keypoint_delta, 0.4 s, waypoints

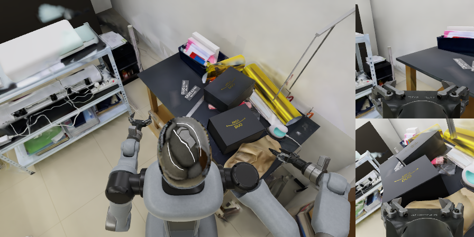R 506 1000 429, -44 49 76, 86 47 20, 85. L -237 1109 731, 9 27 96, 100 2 -10, 102. Camera 1214, -1 85 53, 100 1 0

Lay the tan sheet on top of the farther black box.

R519521469505484511483505493
